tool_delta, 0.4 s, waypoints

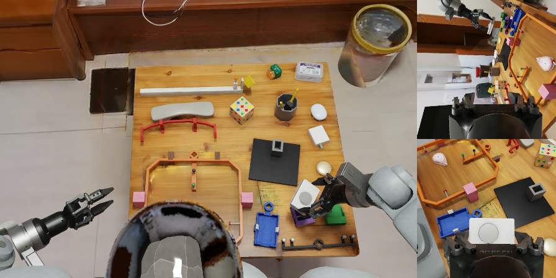R 268 1199 405, -46 86 23, 50 3 87, 86. L -246 1088 368, 80 23 55, -18 97 -15, 66. Camera 1318, 0 90 44, 100 0 0

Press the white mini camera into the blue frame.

R513466534503476481459 L478495471493492500501
